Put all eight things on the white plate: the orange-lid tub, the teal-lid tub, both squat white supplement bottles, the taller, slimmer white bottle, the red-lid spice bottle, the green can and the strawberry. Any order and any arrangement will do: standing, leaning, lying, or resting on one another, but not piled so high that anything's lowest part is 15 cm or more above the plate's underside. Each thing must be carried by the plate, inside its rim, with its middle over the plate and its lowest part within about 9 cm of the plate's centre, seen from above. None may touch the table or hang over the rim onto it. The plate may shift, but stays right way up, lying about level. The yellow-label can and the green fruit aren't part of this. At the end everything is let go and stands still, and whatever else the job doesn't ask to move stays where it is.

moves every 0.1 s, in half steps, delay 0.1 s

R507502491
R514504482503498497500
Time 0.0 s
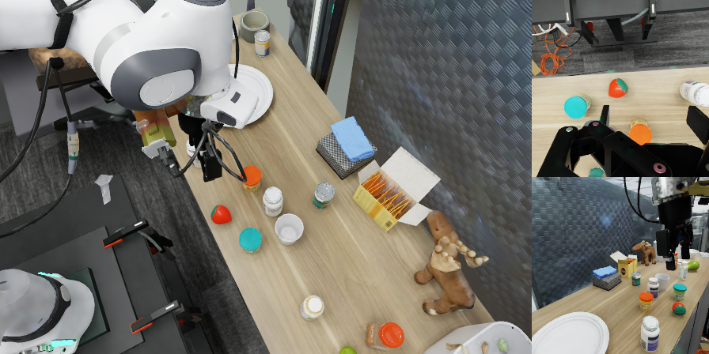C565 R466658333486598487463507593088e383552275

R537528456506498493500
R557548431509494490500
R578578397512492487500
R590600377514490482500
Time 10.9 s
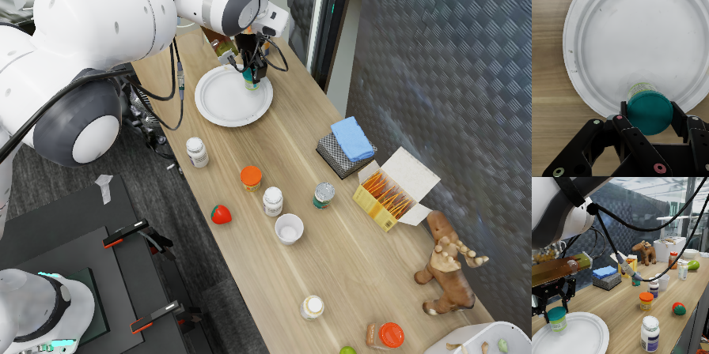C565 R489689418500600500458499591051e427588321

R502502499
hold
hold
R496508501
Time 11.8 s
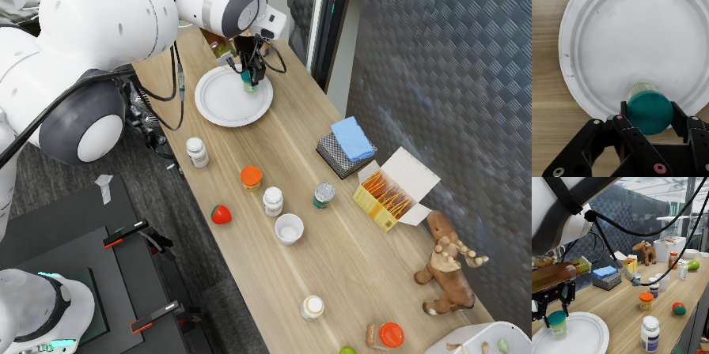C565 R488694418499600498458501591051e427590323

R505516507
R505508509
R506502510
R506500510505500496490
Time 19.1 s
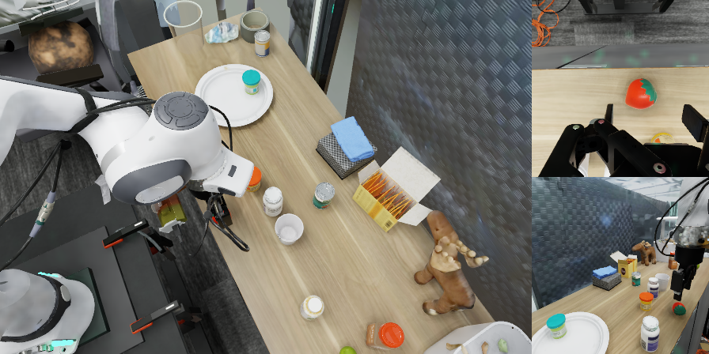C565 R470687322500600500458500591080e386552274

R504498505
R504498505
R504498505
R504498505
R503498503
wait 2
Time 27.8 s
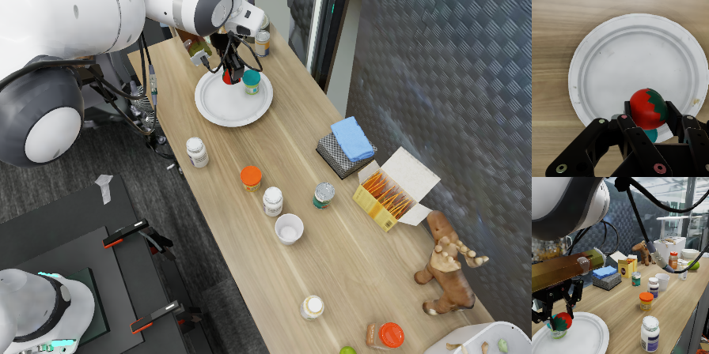C565 R476685413500600500457500590043e421577315

hold
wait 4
R497514497
R496528495
R496552495
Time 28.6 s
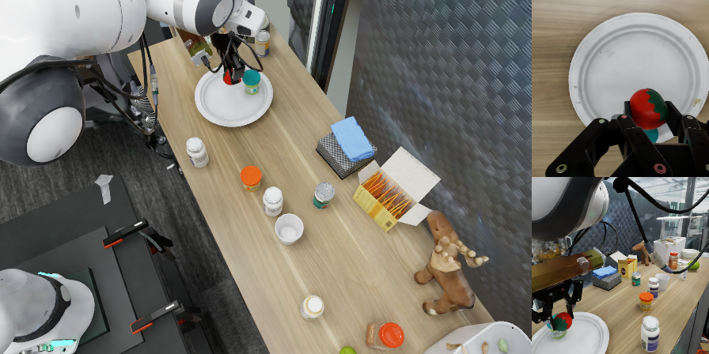C565 R476686413500600499457501590043e422578316

R497572497
R498576501
R499572503
R500554504
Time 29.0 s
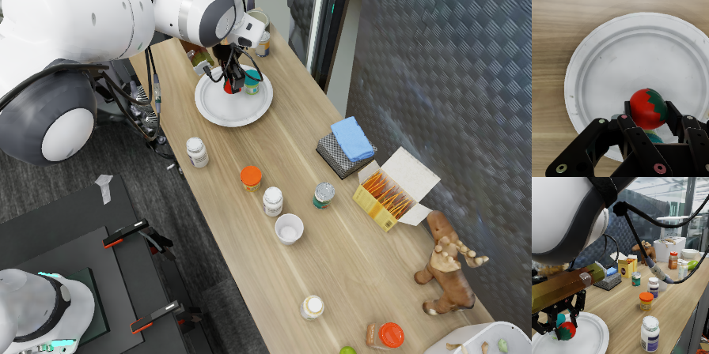C565 R475697412499600497457502590043e423581318

R500538504
R500520504506500498490
R499508503506500498490
R501502502506500498490
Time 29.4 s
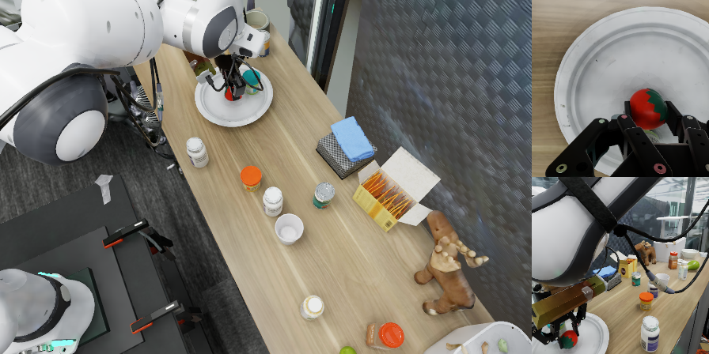C565 R475700412499600497457502590043e424583319

R501500504506500498490
R501500504506500498490
R501500504506500498536
R501500504506500498536
R501500504506500498536
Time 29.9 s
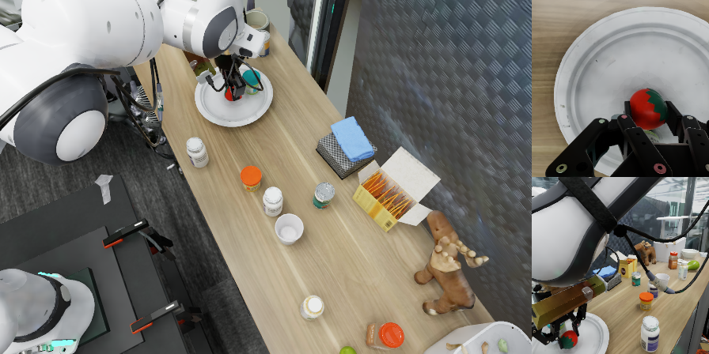C565 R476700413499600498457501590055e424583319

R498500501506500498528
R497502497504500499520
R496500495502500499512
R497498493
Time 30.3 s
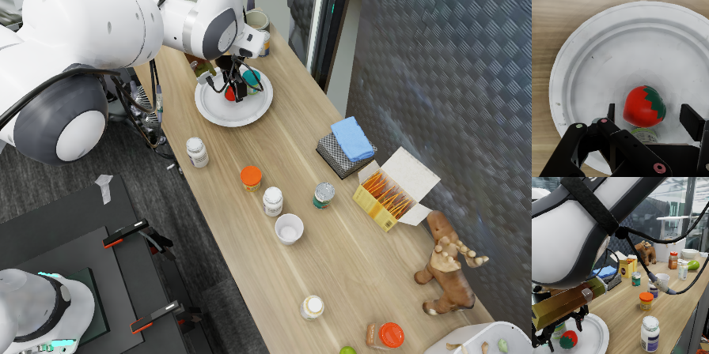C565 R476701413500600499457500590079e424583319

R497496493
R497496493
R497496493
R497496493
R498496494
R497494493
R498494494
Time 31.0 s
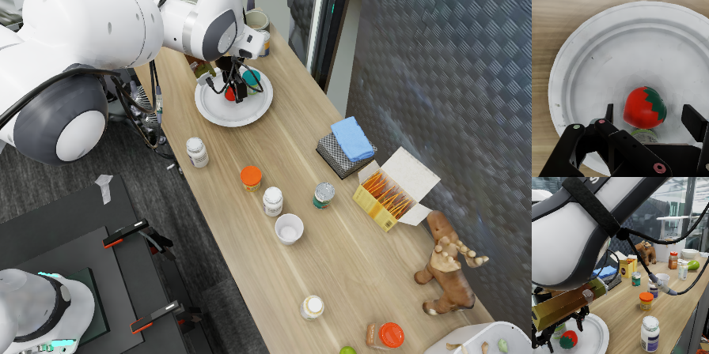C565 R476701413500600500457500590079e424583319

R498478494
R498464494
R506428483
R511398468
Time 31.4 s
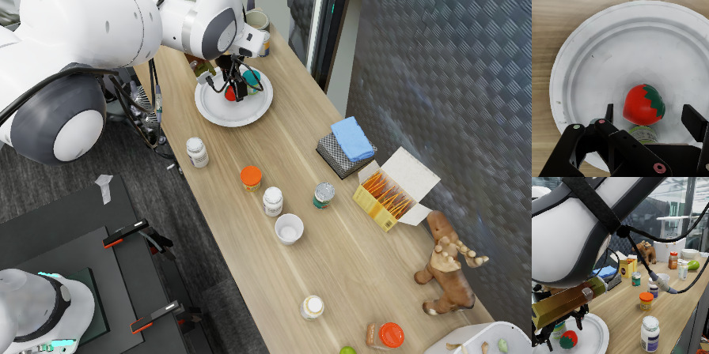C565 R477696414502600501457500590079e423580317

R533396429
R548404398496500506500
R564438366497498508500
R575468349497496510500
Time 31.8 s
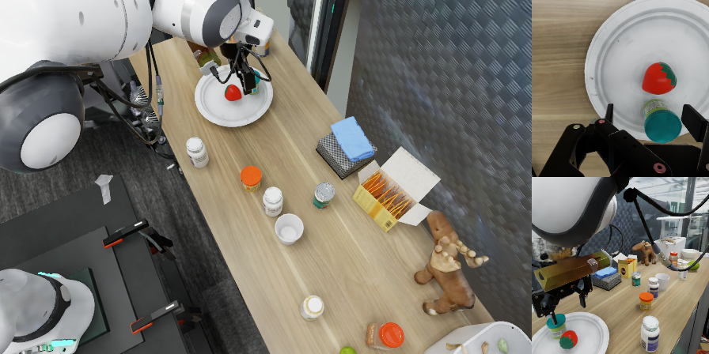C565 R486684404504600500459501591079e422575311

R576490342499496509500
R577498344499496509500
R575498351503496507500
R576494359505494507500
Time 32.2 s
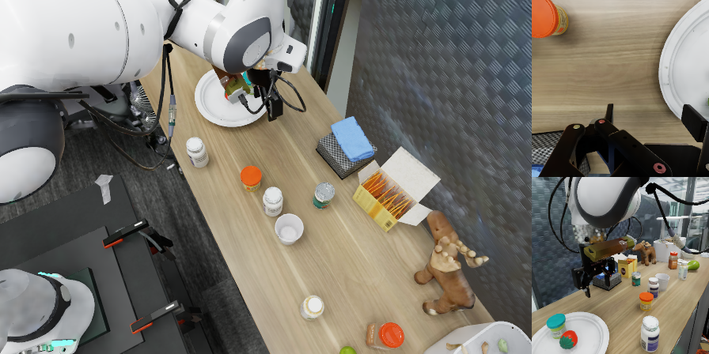C565 R502684379502600497460503592079e424571302

R578492363507494506500
R580492364507494506500
R584494367506494504500
R584494369506494504500
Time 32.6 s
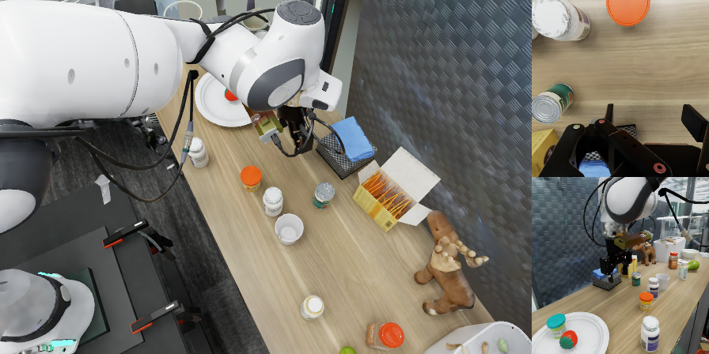C565 R518683353501600497460504592079e426569293

R580496379506494504500
R576494391508494503500
R559494426508494503500
R545494457508494503500
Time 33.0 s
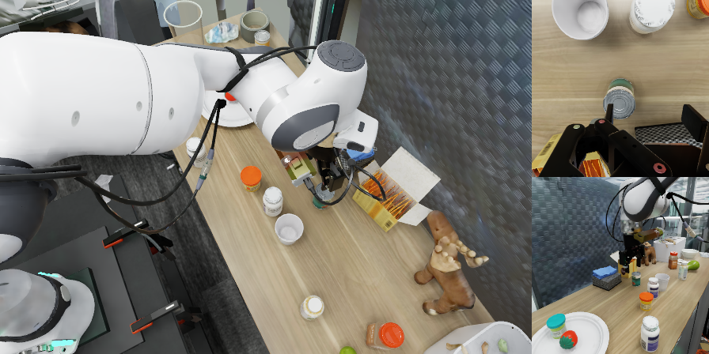C565 R528683335501600496460504592079e428569289

R526498490508494503500
R514500509508494505500
R507502519507494506500
R507504519507494506500
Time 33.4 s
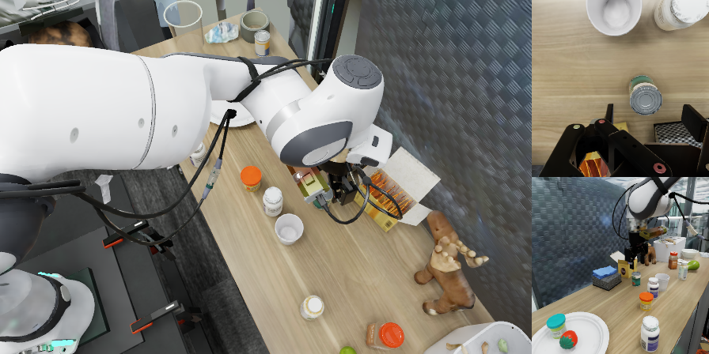C565 R531682331502600497460504591079e429569287

R507504519507496506500
R505504518507496506500
R505502518507496506500
R505502518506496504500
R505502518506496504500
R505502518506496504500
R505502518506496504500
R505502518506496504500
R506502515506496504500
R504502511504496505500
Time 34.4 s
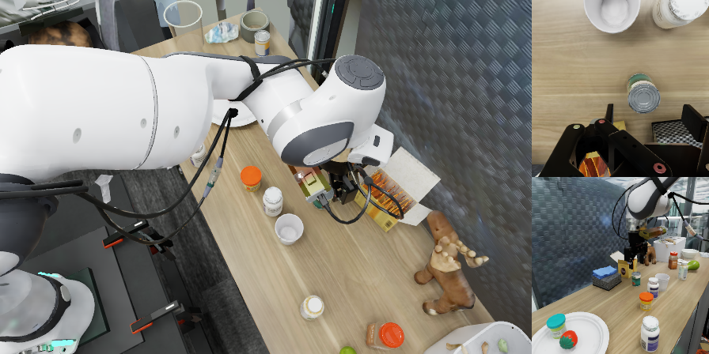C565 R532682333501600499459501591079e430570287

R501502508
R500502504
R496500501
R496498501
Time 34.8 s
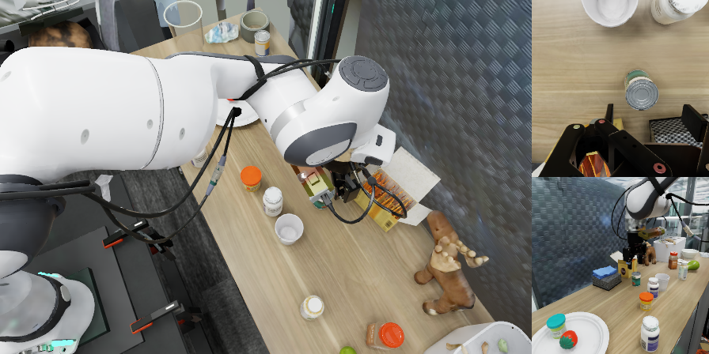C565 R532683333501600500458501591079e431570288

R494498500
R494498500
R494498500
R494498500
R494498500
R494498500
R494498500
R496498500
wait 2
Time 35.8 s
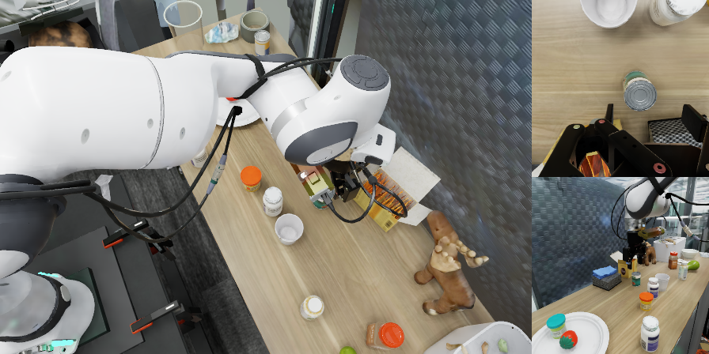C565 R532683334500600500458500591079e431571288

R498510494
R497520493
R497538493
R498554494
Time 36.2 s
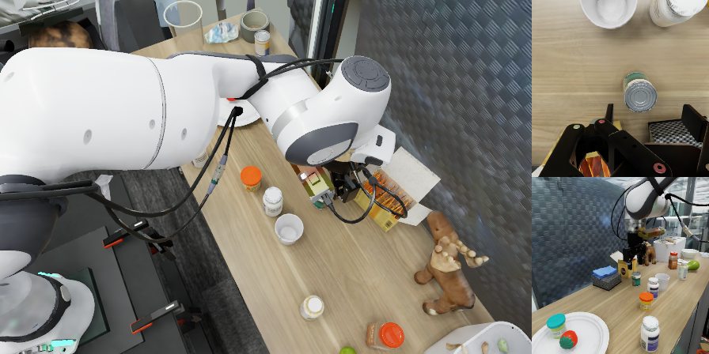C565 R531684333499600500458500591079e432571288

R500558496
R503558497
R505546496
R505536496
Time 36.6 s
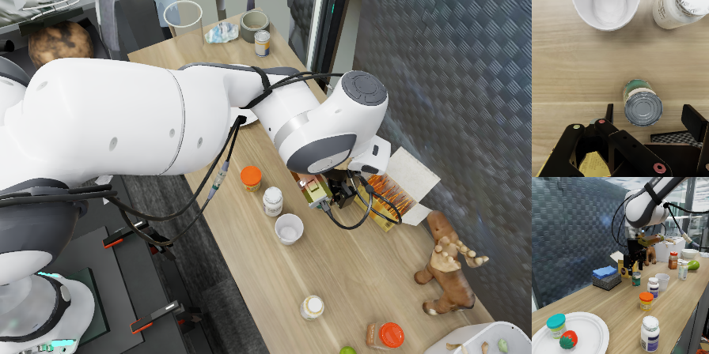C565 R531693333497600500458499591079e435574289

R505522496500500494500
R504510494500500494500
R504504494500500494500
R504502494500500494500
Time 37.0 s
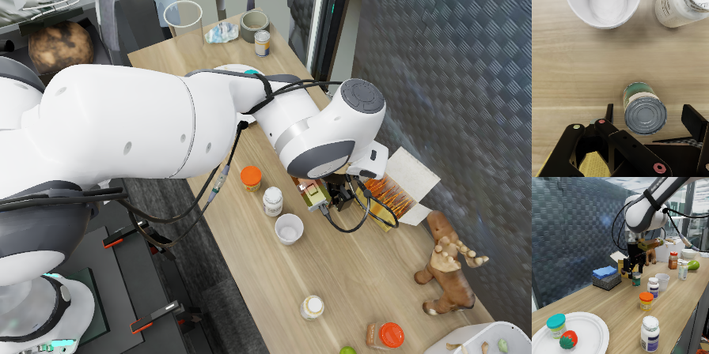C565 R531695333496600500458499591079e436575289

R504502494500500494500
R504502494500500494500
R502502493500500494500
R499502492
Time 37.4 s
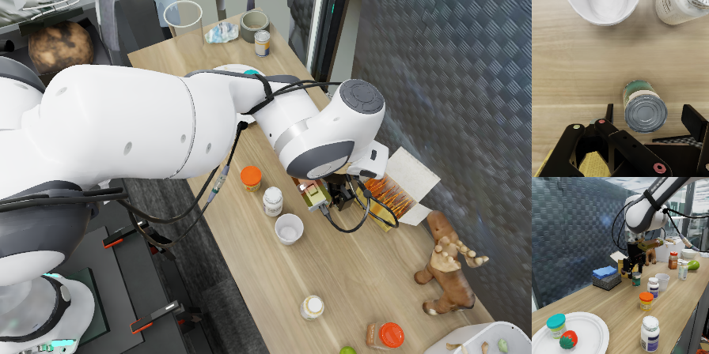C565 R532695334498600501458499591079e436575289

R499498492
R499496492
R499494492
R499494492
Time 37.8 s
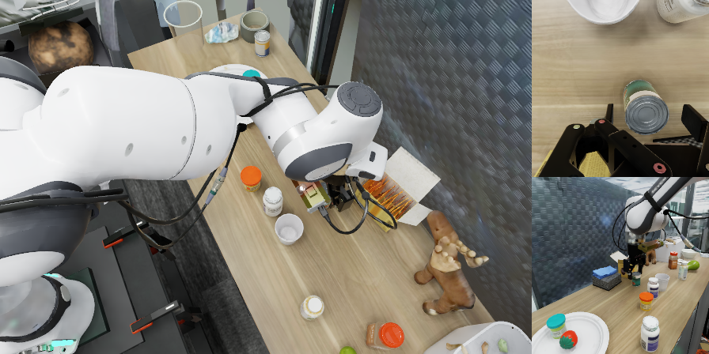C565 R532696333499600501458499591079e435575289

R497494493
R497494493
R497494493
R497494493
R497494493
R498496494
R497498497
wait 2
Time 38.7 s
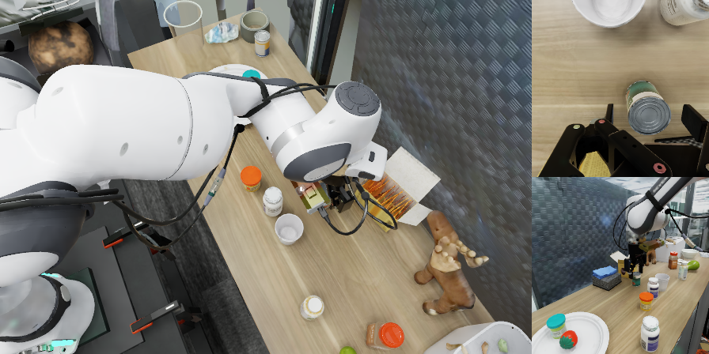C565 R531695333499600500457500590079e435574289

hold
hold
hold
R501500502500502500460
R501500502500502500460
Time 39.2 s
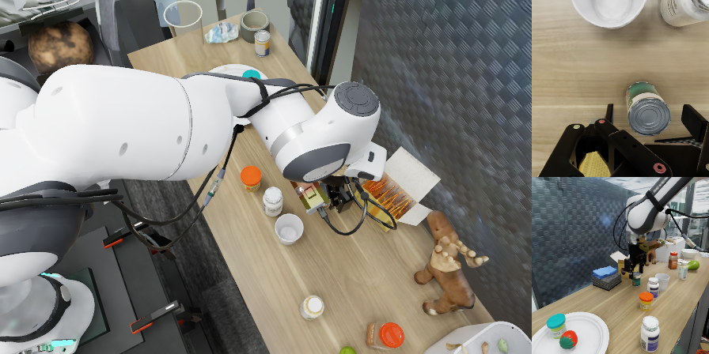C565 R531695332500600500457500590072e435574289

R501500502500502500460
R501500502500502500460
R501500502500502500460
R501500502500500500460
